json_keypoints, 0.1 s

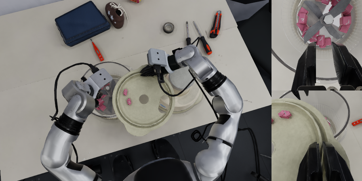R 342 -63 206, 14 82 -55, 98 -19 -4, 7. L 333 108 169, 18 -22 -96, -90 -44 -6, 21. Camera 138 30 831, 24 -7 -97, -30 -95 0
{"right": {"points": [324.9, -161.4, 272.5, 328.6, -60.1, 206.9, 354.8, -65.2, 205.9]}, "left": {"points": [312.3, 135.0, 283.7, 315.2, 99.1, 167.4, 351.7, 117.0, 170.0]}}

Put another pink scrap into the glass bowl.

{"right": {"points": [326.8, -174.5, 272.0, 340.9, -74.7, 206.0, 360.1, -80.2, 204.8]}, "left": {"points": [321.3, 120.2, 299.5, 333.6, 79.2, 185.5, 370.2, 98.6, 190.1]}}
